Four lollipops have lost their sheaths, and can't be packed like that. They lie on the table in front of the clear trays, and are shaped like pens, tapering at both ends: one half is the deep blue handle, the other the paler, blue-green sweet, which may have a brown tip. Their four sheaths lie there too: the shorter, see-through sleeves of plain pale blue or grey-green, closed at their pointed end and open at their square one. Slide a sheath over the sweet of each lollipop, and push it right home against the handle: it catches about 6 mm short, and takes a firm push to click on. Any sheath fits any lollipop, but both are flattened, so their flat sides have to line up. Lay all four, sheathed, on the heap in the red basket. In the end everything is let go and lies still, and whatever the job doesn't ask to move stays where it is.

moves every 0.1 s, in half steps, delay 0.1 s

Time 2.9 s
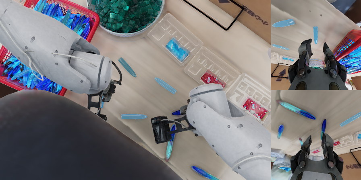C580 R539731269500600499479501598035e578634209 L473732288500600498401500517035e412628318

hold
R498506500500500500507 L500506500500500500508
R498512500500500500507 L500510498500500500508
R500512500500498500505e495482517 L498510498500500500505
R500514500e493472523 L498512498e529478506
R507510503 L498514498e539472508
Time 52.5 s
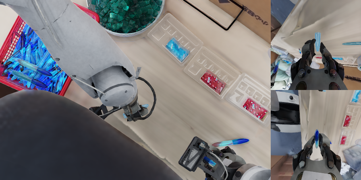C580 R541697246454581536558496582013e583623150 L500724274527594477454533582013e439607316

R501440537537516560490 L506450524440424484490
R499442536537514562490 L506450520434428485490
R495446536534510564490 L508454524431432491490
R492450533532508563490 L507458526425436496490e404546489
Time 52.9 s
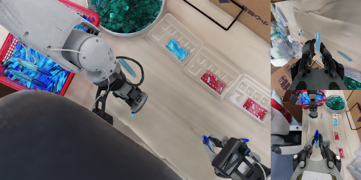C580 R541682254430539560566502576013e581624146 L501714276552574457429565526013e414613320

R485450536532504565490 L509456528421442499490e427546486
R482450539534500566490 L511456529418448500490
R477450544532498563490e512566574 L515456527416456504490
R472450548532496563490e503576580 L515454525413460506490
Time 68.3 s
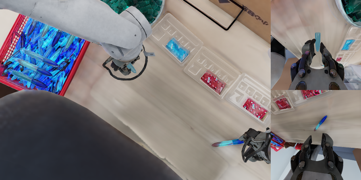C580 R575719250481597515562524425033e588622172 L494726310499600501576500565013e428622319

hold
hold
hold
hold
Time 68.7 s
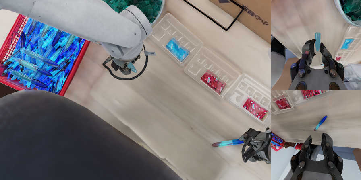C580 R575719250481597515562524425033e588622172 L494726310499600501576500565013e426621319

L500482500
L501466496498500498490
L503456493491528486490
L502454490487554475490
L499454494488572465490
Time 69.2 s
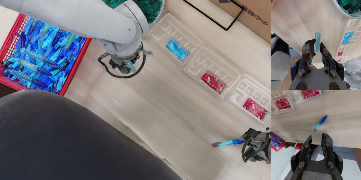C580 R575719250481597515562524425033e588622172 L494719309508600495587496549013e420619320

L500452490490584457490
L496456489493590452490
L491456486498600447490e434460491
L485454485508612438490e433460489
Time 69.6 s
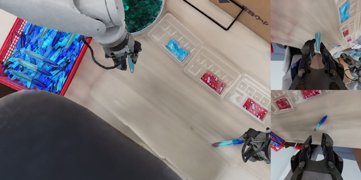C580 R575719250481597515562524425033e588622172 L498711308532593483595468504013e407617319

L473454482515618434490e434472485
L467458479522616429490e432488483
L467466483528604428490e442504483
L475470491533586427490
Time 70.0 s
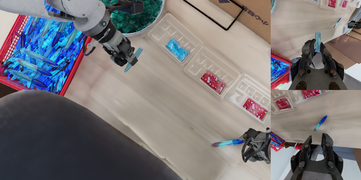C580 R575719250481597515562524425033e588622172 L498701305555575463549436441013e397614317

L483472493533572427490
L491470494533558427490
L495468493535550425490
L495464493539544424490
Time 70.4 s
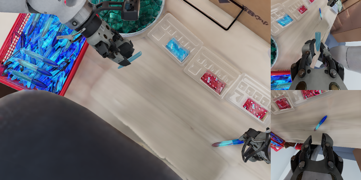C580 R575719250481597515562524425033e588622172 L496693302570551450478448417013e390617314

L496462491540540422490e473546482
L496460489537532428490e477542483
L494458489536528432490
L494464489523516456490
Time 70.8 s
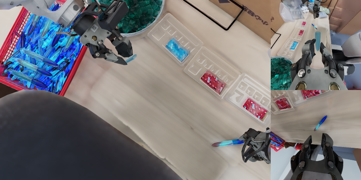C580 R575719250481597515562524425033e588622172 L495685300577529443443492419013e386622311

L496470491510506482490
L499482494503502493490
L500492498
hold
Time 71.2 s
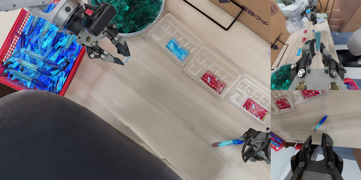C580 R575719250481597515562524425033e588622172 L494682298578525442440501420013e385623310

hold
hold
L507508497
L511518494
L521540486513504509490
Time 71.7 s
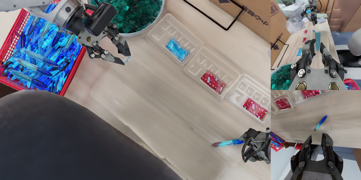C580 R575719250481597515562524425033e588622172 L495683298578525443440501420013e386624311

L528556481528506516490
L533562476549514522490
L533564476562522524490
L535560476568532526490
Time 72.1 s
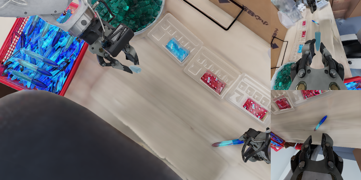C580 R575719250481597515562524425033e588622172 L501697296568554450433517428013e393624314

L531560476570536530490
L531558476565542531490
L529558475563548535490
L528562481558552538490
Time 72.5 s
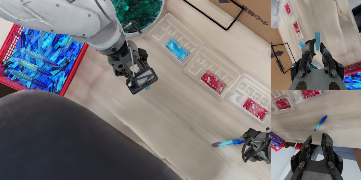C580 R575719250481597515562524425033e588622172 L506711292538588470411525461013e412624317

L528566481554554539490
L527576485547554540490
L526584483541554541490
L523588488524536525490e625516453
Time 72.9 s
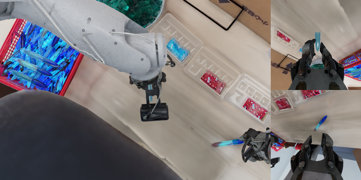C580 R575719250481597515562524425033e588622172 L510726289504600495400504504013e439626315

L519588487507518507490e579520460
L502570502504508503490
L498550500
L498524498
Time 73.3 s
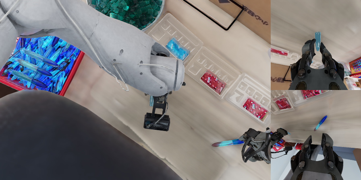C580 R575719250481597515562524425033e588622172 L513740288500600498401501512013e453629310

L498508498e515492495
Le513488496
hold
hold
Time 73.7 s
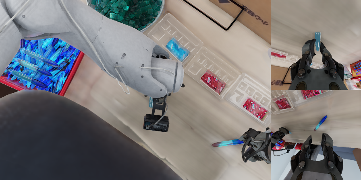C580 R575719250481597515562524425033e588622172 L513741288500600498401500512013e455629309

hold
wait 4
L500500500500500500522
L500500500500500500522
L500500500500500500518
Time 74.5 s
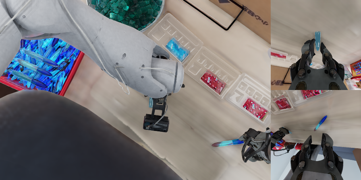C580 R575719250481597515562524425033e588622172 L513741288500600498401500512031e455629309

hold
hold
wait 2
L500488500
L500476500
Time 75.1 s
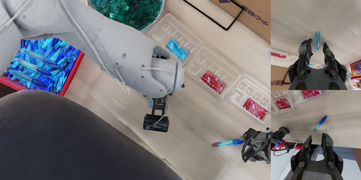C580 R575719250481597515562524425033e588622172 L513741287500600498401500512034e455627309

L502456502e509452506
L504444503e511436506
L503460507
L499484504
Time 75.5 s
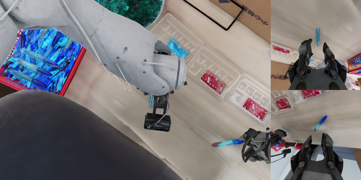C580 R575719250481597515562524425033e588622172 L513732288500600498401500512034e456620310

L496498501e511482494
Le513484494
hold
hold
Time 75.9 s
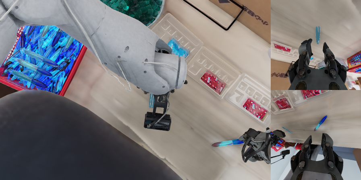C580 R575719250481597515562524425033e588622172 L513732288500600499401500512034e457618309

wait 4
L500516498
L498532498500498500500
L496542497
L496542499e526510481
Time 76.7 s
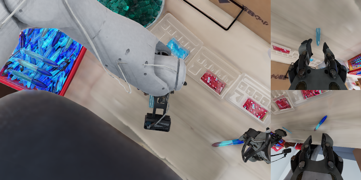C580 R575719250481597515562524425033e588622172 L513737287500600498401500512034e459619308

L498534500e529500479
L497524506
L501514506
L500508502
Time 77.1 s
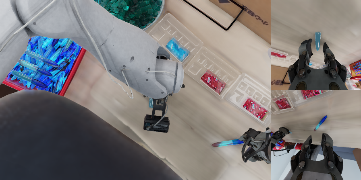C580 R575719250481597515562524425033e588622172 L513742287500600498401500512034e462621306

L500504502
Le512492492
Le512492492
L501498504
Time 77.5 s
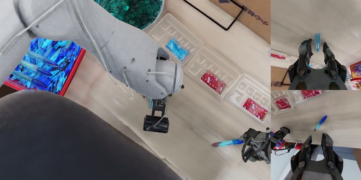C580 R575719250481597515562524425033e588622172 L513742287500600498401500512034e462621305

hold
hold
hold
L500500500500498500466
L500500500500500500466
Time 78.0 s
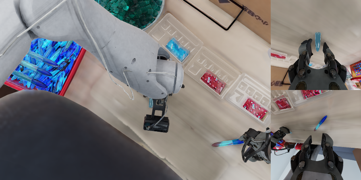C580 R575719250481597515562524425033e588622172 L513742287500600498401500511022e463620305

L500500500502500500479
L500500500500500500488
L498500500500500500488
L498500500500500500488
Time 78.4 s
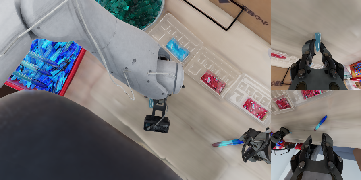C580 R575719250481597515562524425033e588622172 L513742287500600498401500511013e463620305

L500500502
L500502500
L500486500
L498472500
L502440500
L504418501
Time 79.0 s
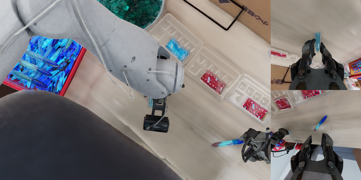C580 R575719250481597515562524425033e588622172 L512737287499600498401499511013e462616306

L508428502
L504450501e503448494
L500476498e508468491
L502492502
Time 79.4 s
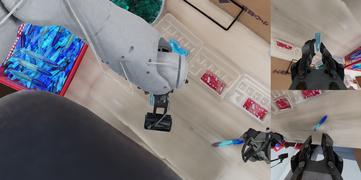C580 R575719250481597515562524425033e588622172 L513726287500600499401500511013e461607307

hold
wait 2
L496484501
L491468504
L484444511483482480490
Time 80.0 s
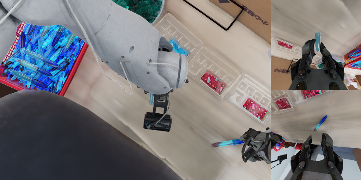C580 R575719250481597515562524425033e588622172 L511723288499600499401500512013e456604309

L479430512468466463490
L467422522452450456490e318478566
L468422516438442451490
L465426522429438456490
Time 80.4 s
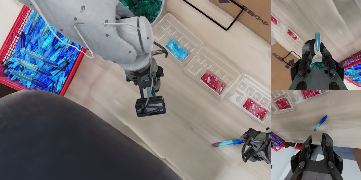C580 R575719250481597515562524425033e588622172 L508708290535589472407528475013e430601317

L464434519422444460490
L463434521415450465490
L460434527412456469490e392562481
L461438531423466477490e424554481
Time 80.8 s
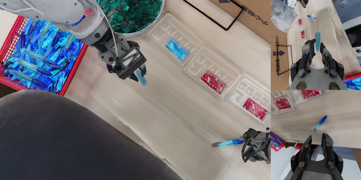C580 R575719250481597515562524425033e588622172 L501692293568549446431519430013e402608318

L464442528434476483490
L475454522462488488490
L480468519485494495490
L492482511
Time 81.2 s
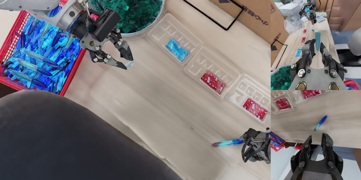C580 R575719250481597515562524425033e588622172 L495683297577525442440500420013e393613315

L499490506
L502496502
L502496502
L502496500
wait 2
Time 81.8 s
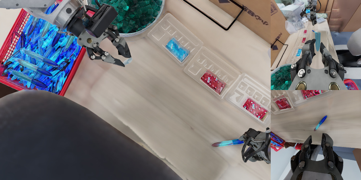C580 R575719250481597515562524425033e588622172 L495682298578525442440500420013e392613315

hold
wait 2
L505510497
L509520496
L519542487513502509490
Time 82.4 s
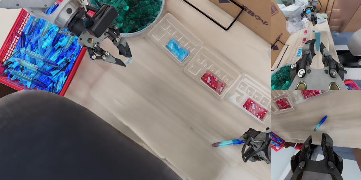C580 R575719250481597515562524425033e588622172 L496683298578525442440501420013e393613315

L527556485528506516490
L531562477549516522490
L532568480564522525490
L531564477568530528490e558484515
